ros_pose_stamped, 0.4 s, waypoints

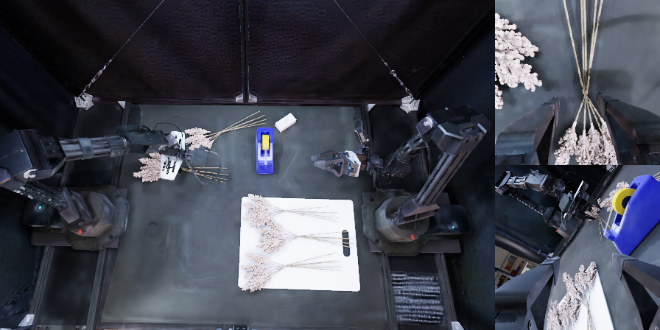R 161 -215 121, 10 100 0, 58 -5 -81, 54. L 177 218 28, 6 -7 -100, -99 14 -7, 38. Camera -168 -18 971, 34 1 -94, 2 -100 0
right_pose: {position: {x: 0.1606, y: -0.2148, z: 0.1211}, orientation: {x: -0.682, y: -0.184, z: -0.251, w: 0.663}}
right_gripper: {position: 0.0541}
left_pose: {position: {x: 0.1767, y: 0.2185, z: 0.0284}, orientation: {x: 0.654, y: -0.755, z: 0.045, w: 0.001}}
left_gripper: {position: 0.0378}

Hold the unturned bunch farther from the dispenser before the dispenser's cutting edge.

right_pose: {position: {x: 0.1606, y: -0.2147, z: 0.1214}, orientation: {x: -0.682, y: -0.183, z: -0.251, w: 0.663}}
right_gripper: {position: 0.0552}
left_pose: {position: {x: 0.1705, y: 0.2172, z: 0.0245}, orientation: {x: 0.656, y: -0.754, z: 0.042, w: 0.000}}
left_gripper: {position: 0.0384}
